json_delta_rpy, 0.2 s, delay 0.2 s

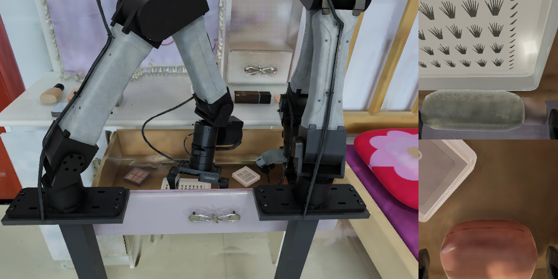R 191 -283 -122, -3 -17 -98, 100 -7 -2, 94. L 111 -8 -108, -37 14 -92, -17 -98 -8, 98. Camera -411 -3 413, 84 -5 -55, -5 -100 3

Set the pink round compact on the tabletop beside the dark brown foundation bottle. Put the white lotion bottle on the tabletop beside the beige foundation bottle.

{"right": {"position": {"x": -0.6, "y": -0.4, "z": -3.8}}, "left": {"position": {"x": -1.5, "y": 0.8, "z": -4.6}}}
